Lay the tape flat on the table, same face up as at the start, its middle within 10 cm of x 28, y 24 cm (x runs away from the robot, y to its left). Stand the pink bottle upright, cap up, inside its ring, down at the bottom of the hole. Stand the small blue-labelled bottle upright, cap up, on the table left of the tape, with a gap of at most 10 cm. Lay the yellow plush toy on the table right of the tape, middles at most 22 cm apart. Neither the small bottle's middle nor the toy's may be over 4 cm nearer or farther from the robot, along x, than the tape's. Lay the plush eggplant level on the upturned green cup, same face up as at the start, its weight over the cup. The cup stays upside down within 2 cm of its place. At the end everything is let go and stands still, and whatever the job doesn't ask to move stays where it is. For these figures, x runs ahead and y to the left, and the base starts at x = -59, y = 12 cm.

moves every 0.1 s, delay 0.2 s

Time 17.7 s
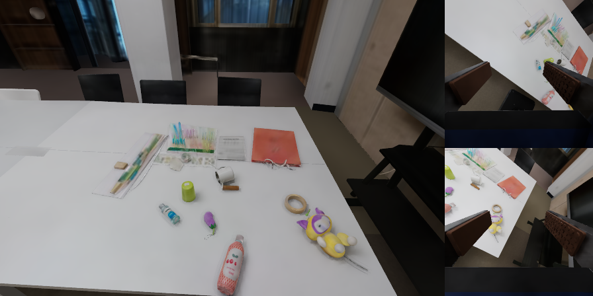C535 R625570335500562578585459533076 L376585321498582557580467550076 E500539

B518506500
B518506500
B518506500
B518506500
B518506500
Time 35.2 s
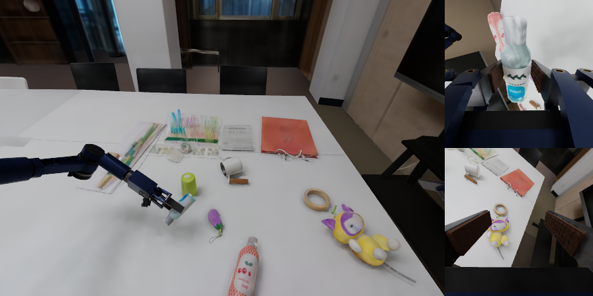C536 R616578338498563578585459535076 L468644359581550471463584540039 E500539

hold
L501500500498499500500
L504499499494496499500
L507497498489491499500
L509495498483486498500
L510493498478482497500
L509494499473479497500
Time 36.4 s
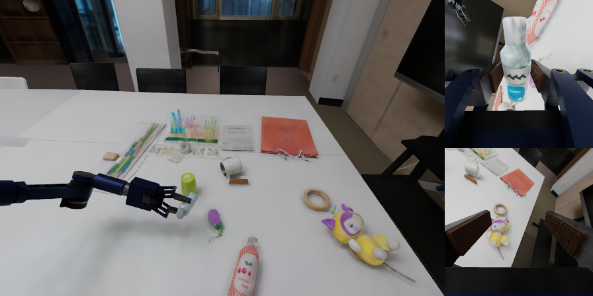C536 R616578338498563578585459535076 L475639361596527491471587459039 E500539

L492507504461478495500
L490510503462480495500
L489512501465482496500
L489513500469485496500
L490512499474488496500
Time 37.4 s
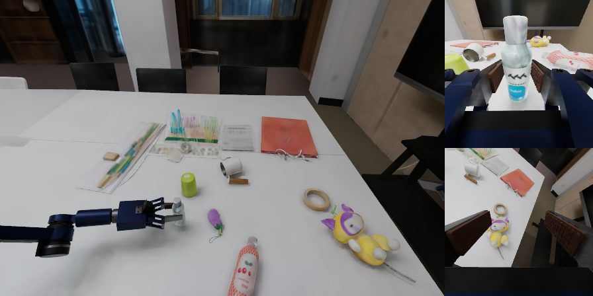C536 R616578338498563578585460535076 L467648363595520525525500403039 E500539

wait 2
L501505499
L502510499
L501512499
L500511499
L500509499
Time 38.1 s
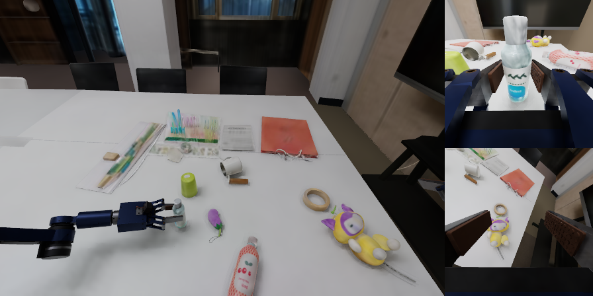C536 R616578338498563578585460535076 L467650363595520525526499403039 E500539

L501507499
L501506500
L500505500
L500504500
L500503500
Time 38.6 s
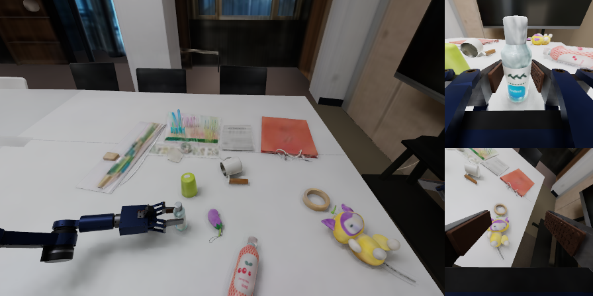C536 R616578338498563578585460535076 L467654363595519525526499403039 E500539

L500501500500500501522
L500501500500500501522
L500500500500500500517
hold
hold
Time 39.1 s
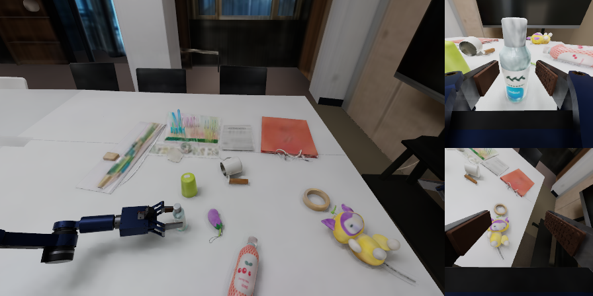C536 R616578338498563578585460535076 L468655362595520525526499403058 E500539

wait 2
L495499499
L490498498
L488498498
L490498498
L491497498
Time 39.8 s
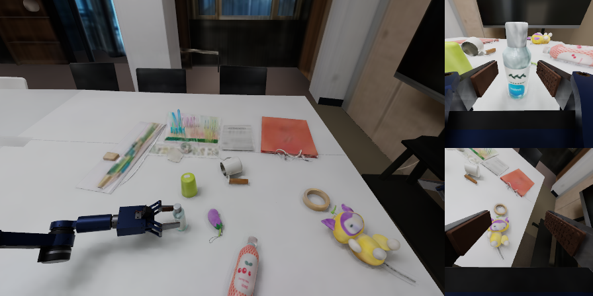C536 R616578338498563578585460535076 L465654362595520525526500403060 E500539

L491495498
L490492498
L490490498
L490490498
L494494499
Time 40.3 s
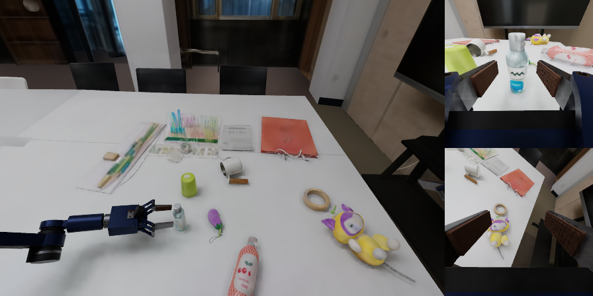C536 R616578338498563578585460535076 L460651361595520525526500403060 E500539

L495495499
L494492498
L495495500
hold
hold
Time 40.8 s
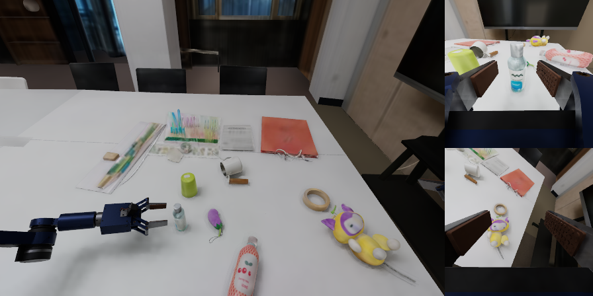C536 R616578338498563578585460535076 L457647360595520525526499403060 E500539

hold
L503489500505503500500
L510462500518512499500
L513435496532523500500
L510425489539528501500
L502432483539529502500
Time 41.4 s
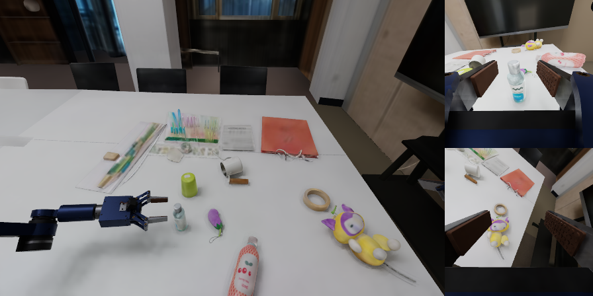C536 R616578338498563578585460535076 L460636358598516515513518402060 E500539

L496450482533525503500
L495471489521515502500
L497489497508505501500
L499498500
hold
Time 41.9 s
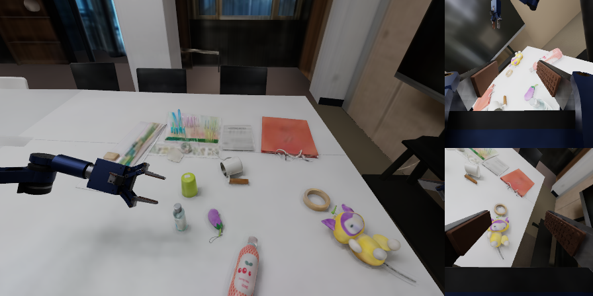C536 R616578338498563578585460535076 L461609351597521485475565428060 E500539

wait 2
L501502499501501500500
L505505495505504501500
L511509490510508501500
L516512485514512501500
L519517481518516502500
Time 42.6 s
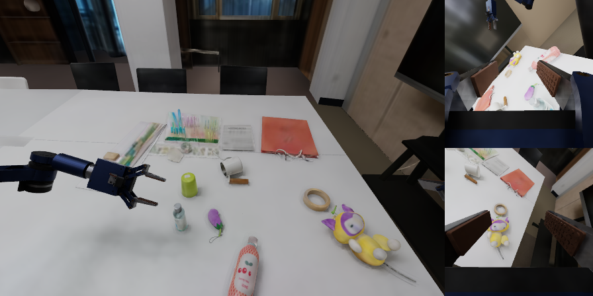C536 R616578338498563578585459535076 L462611349596523482471569434060 E500539

L521521478523520502500
L522524476526523501500
L522528476528526501500
L521531478530528501500
L520533481532531500500
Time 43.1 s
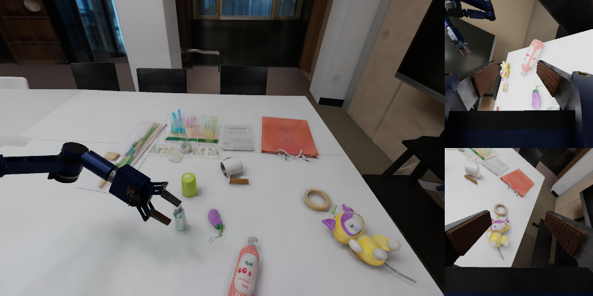C536 R616578338498563578585459535076 L472622338584539462451585481060 E500539

L518535485532535499500
L515535490532537499500
L514535496533538500500
L512533503533539500500
L512529511531541500500
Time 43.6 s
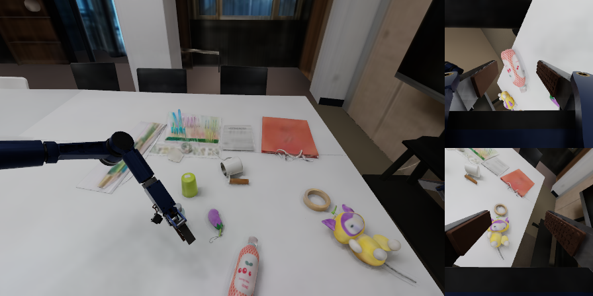C536 R616578338498563578585459535076 L480641331553569451465571562060 E500539

L512524518529541502500
L513518523528540503500
L513513527527540504500
L514507530525538505500
L516501531522536506500
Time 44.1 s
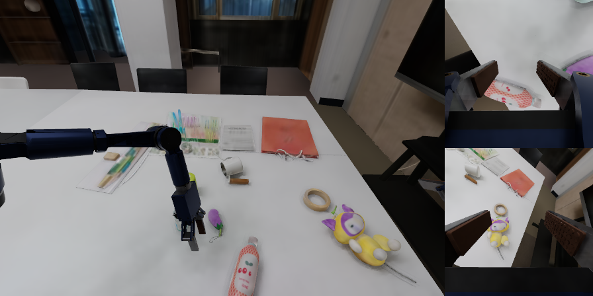C536 R616578338498563578585459535076 L485655340517594471529523593060 E500539

L517496531520533507500
L517493529519529508500
L516490526516525508500
L515489521513521507500
L513490517511517506500
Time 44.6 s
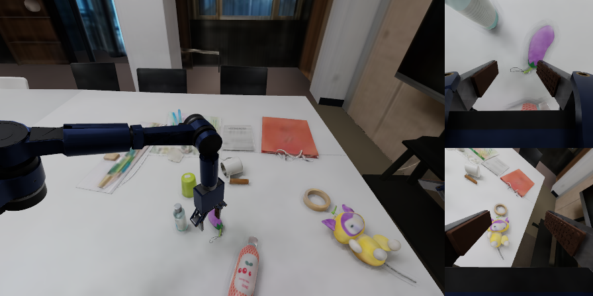C536 R616578338498563578585459535076 L491655357495600506578500562060 E500539

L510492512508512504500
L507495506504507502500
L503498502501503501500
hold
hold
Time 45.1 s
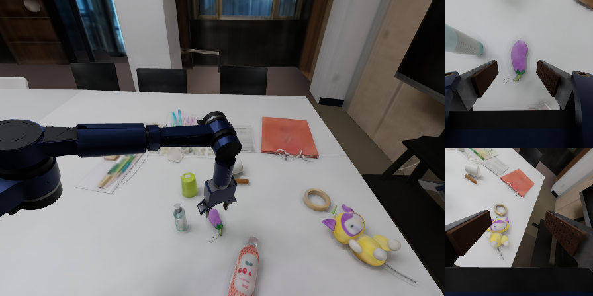C536 R616578338498563578585459535076 L496651364490597522591500542060 E500539

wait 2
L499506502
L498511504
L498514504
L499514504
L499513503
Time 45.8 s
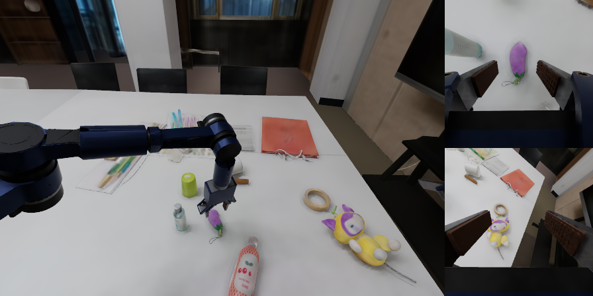C536 R616578338498563578585459535076 L495653365490597522591500542060 E500539

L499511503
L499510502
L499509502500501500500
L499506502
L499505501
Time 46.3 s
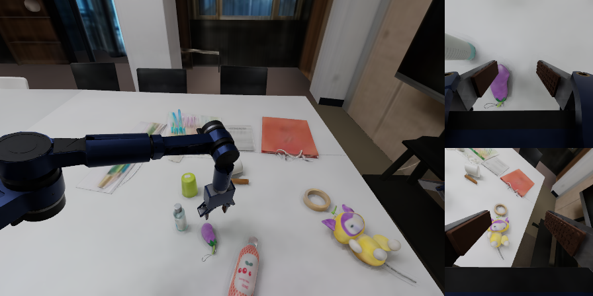C536 R616578338498563578585459535076 L495659367490597522591500541060 E500539

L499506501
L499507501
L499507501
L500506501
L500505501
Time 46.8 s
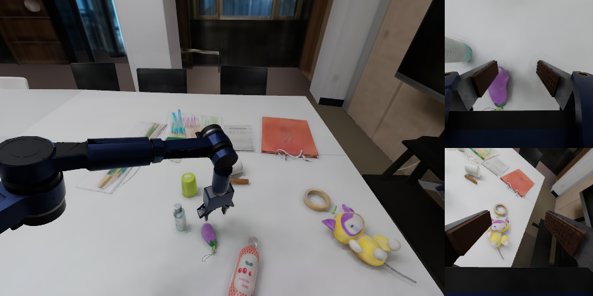C536 R616578338498563578585459535076 L494662368490597522591500541060 E500539

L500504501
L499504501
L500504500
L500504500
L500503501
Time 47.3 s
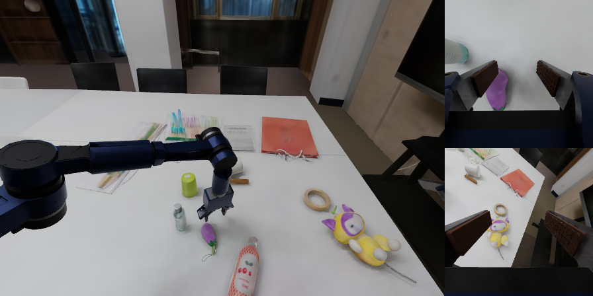C536 R616578338498563578585459535076 L494664368490597522591500541060 E500539

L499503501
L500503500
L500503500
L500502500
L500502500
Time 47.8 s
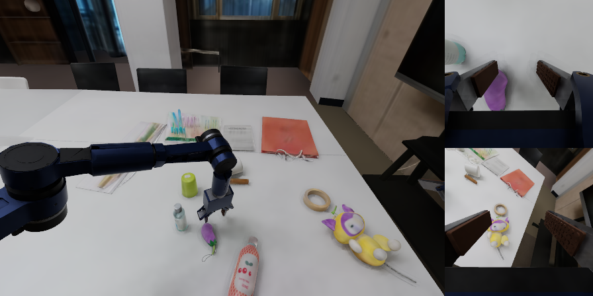C536 R616578338498563578585459535076 L494666369490597522591500541060 E500539

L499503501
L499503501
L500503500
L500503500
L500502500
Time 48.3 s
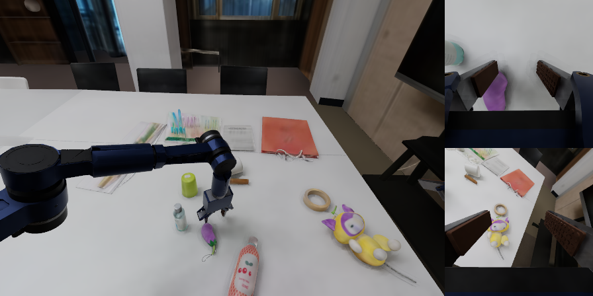C536 R616578338498563578585459535076 L494667369490597522591500541060 E500539

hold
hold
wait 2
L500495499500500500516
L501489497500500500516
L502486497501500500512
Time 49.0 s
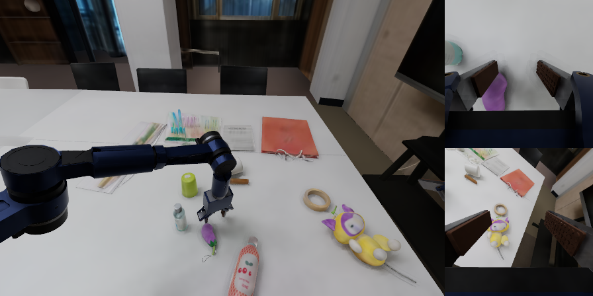C536 R616578338498563578585459535076 L494667369490597522591500541062 E500539

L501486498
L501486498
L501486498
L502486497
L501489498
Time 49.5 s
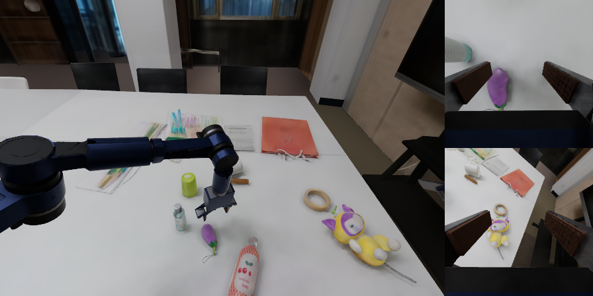C536 R616578338498563578585459535076 L495660367490597523591500540075 E500539

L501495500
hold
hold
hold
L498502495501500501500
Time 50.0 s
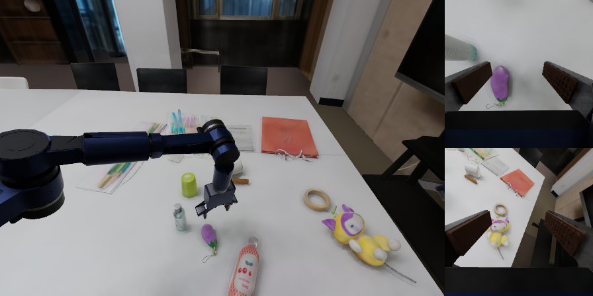C536 R616578338498563578585459535076 L495657367490597523591500540075 E500539

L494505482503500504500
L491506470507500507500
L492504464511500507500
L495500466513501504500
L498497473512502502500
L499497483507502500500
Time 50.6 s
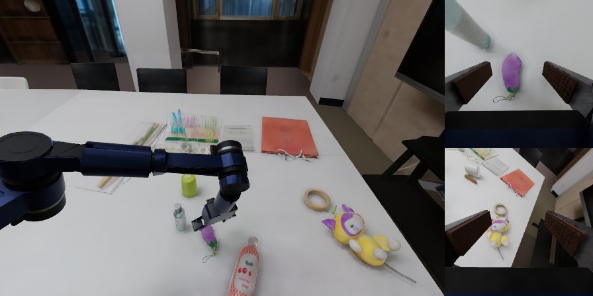C536 R616578338498563578585459535076 L492658355481592535590502543075 E500539

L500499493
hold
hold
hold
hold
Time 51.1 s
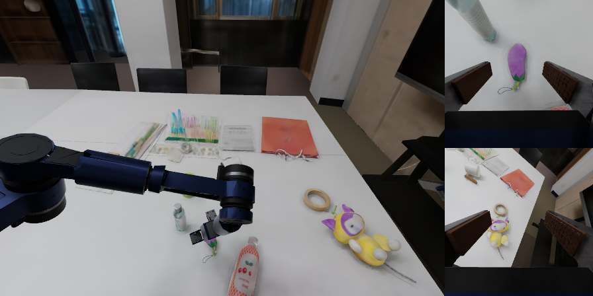C536 R616578338498563578585459535076 L492657348481588543592500540075 E500539

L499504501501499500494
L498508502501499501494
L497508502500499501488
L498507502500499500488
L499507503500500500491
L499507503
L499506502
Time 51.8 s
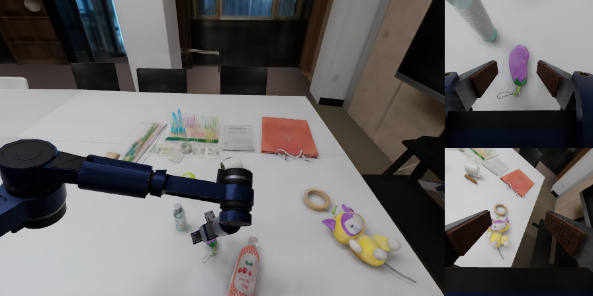C536 R616578338498563578585459535076 L490660350479587544591500542059 E500539

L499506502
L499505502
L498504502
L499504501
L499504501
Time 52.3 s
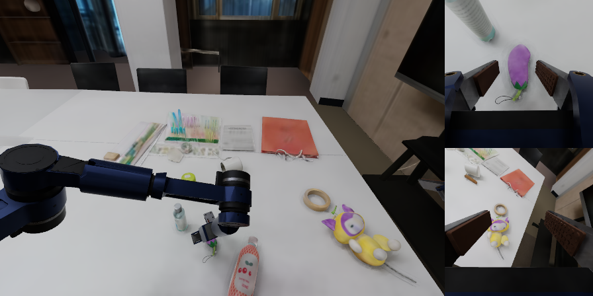C536 R616578338498563578585459535076 L489663351479587544591500542057 E500539

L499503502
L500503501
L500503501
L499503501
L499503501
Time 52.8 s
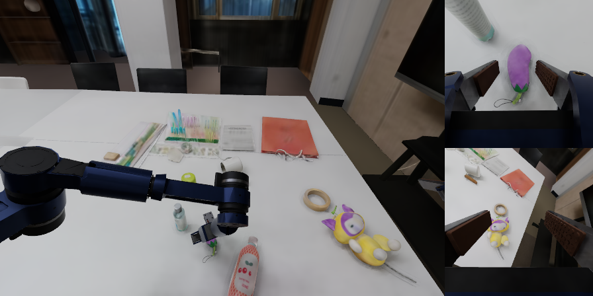C536 R616578338498563578585459535076 L489664352479587544591500542057 E500539

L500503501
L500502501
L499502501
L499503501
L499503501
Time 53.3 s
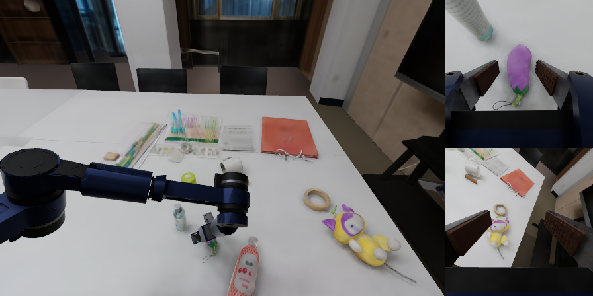C536 R616578338498563578585459535076 L489666353479587544591500542057 E500539

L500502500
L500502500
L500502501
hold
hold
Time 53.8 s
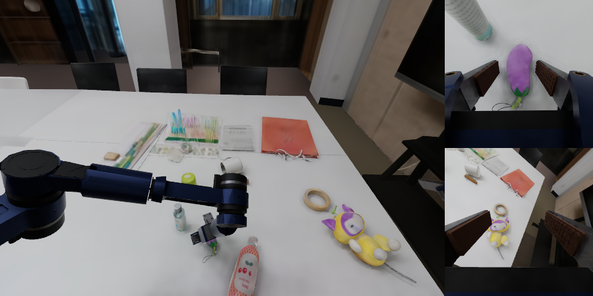C536 R616578338498563578585459535076 L488667353479587544591500542057 E500539

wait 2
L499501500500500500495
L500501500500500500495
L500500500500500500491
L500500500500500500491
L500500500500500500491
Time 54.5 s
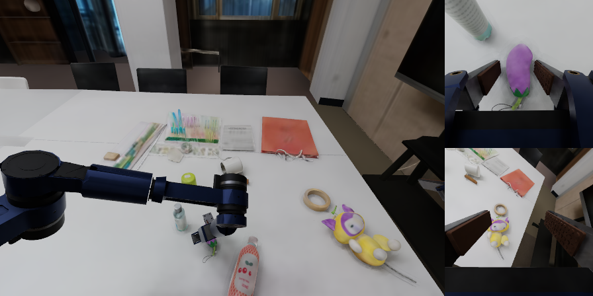C536 R616578338498563578585459535076 L488667353479587544591500542052 E500539

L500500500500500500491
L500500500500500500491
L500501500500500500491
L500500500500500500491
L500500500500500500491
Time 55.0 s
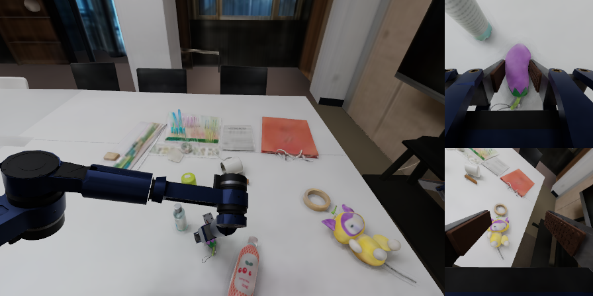C536 R616578338498563578585459535076 L488667353479587544591500542035 E500539

L500500500500500500491
L500500500500500500495
L500500500500500500495
L500495500500500500495
L500489500500500500506
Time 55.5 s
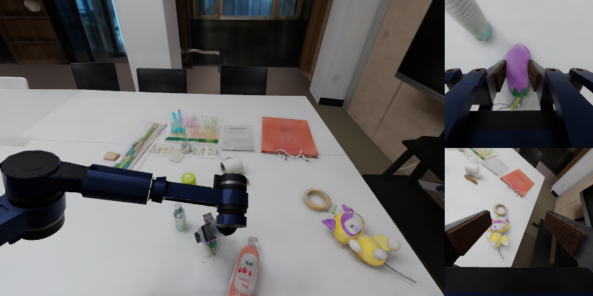C536 R616578338498563578585459535076 L488667353479587544591500542032 E500539

L500485501
L500485501
L500486501
L500492500
L500497500
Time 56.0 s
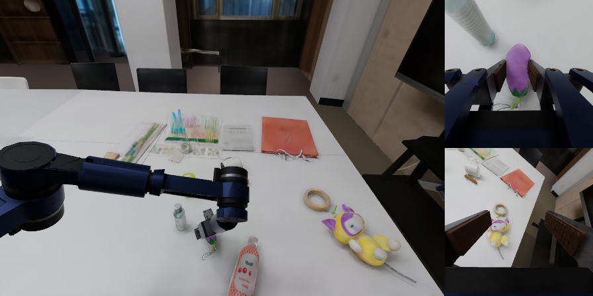C536 R616578338498563578585459535076 L489661353480587544591500542032 E500539

hold
hold
L494491518
L480467555499500502500
L471444580
L476448566500498499500
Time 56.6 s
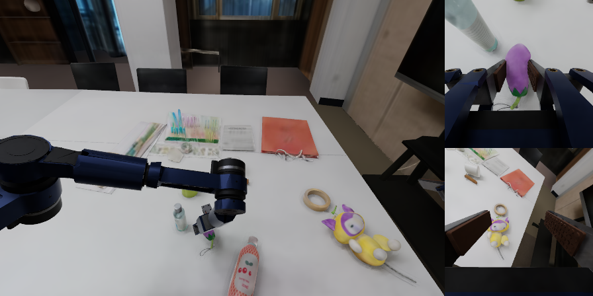C536 R616578338498563578585459535076 L486656358479588543591502541032 E500539

L489475530
L497495506
hold
hold
hold
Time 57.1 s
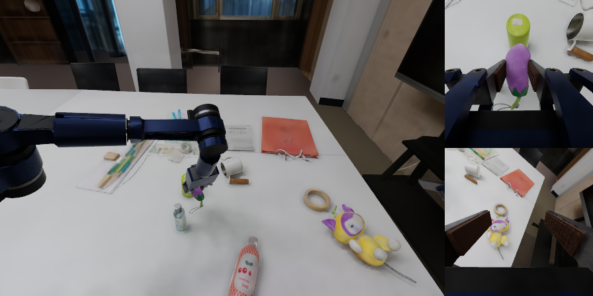C536 R616578338498563578585459535076 L478641380478588543590502543032 E500539

L495499516
L482494551500500499500
L466489577501500498500
L466490564
L482495528
L497500504
hold
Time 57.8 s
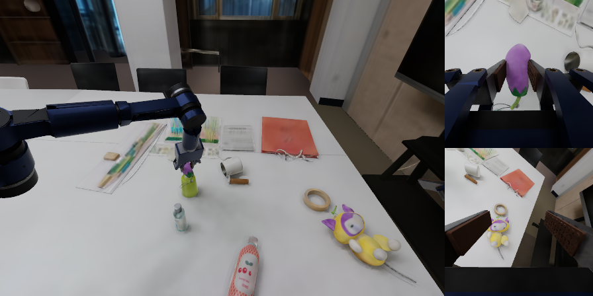C536 R616578338498563578585459535076 L466637404480588543591500542032 E500539

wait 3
L500506501
L500511502
L500513500
L500513500
L500510500
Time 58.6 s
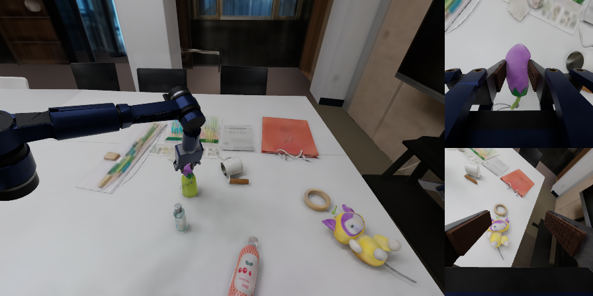C536 R616578338498563578585459535076 L466640404480588543591500542032 E500539

L500507500
L500505500
L500504499
L500502500501500500523
L500500500501500500523
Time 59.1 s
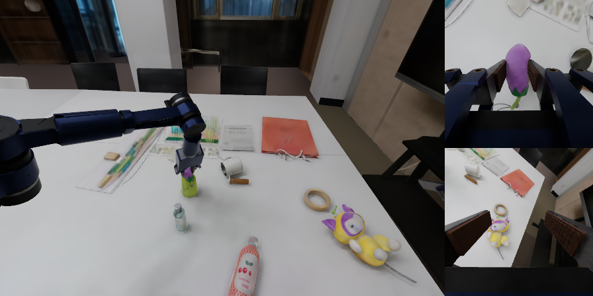C536 R616578338498563578585459535076 L466644405480588543591500542032 E500539

L500500500500500500517
hold
hold
hold
hold
